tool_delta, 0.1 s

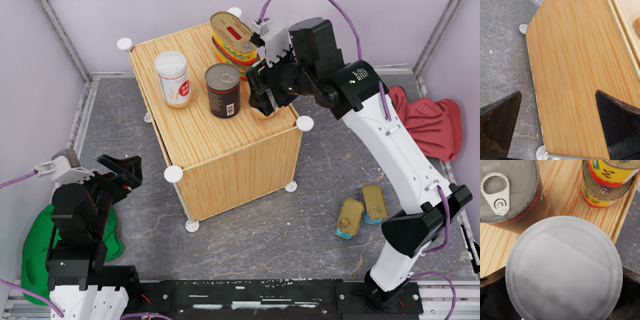R 30 602 518, -62 55 57, 68 1 73, 64. L -290 707 395, -4 20 98, 82 -56 14, 84. Camera 961, -3 86 50, 100 3 0

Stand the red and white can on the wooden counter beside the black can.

R504500501500504499481 L500500500500500500500
